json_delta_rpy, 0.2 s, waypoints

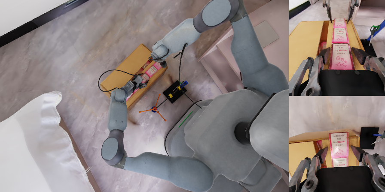R 461 -190 229, 1 -11 -99, -100 6 -2, 75. L 471 -39 230, -4 -81 -59, -100 7 -2, 69. Camera 289 177 1285, 9 -10 -99, -75 -66 0

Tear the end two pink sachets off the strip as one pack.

{"right": {"position": {"x": -0.1, "y": 0.0, "z": 0.1}, "rotation": {"roll": -0.1, "pitch": 0.1, "yaw": 0.0}, "grip": 0.75}, "left": {"rotation": {"roll": 0.1, "pitch": -0.1, "yaw": -0.1}, "grip": 0.63}}
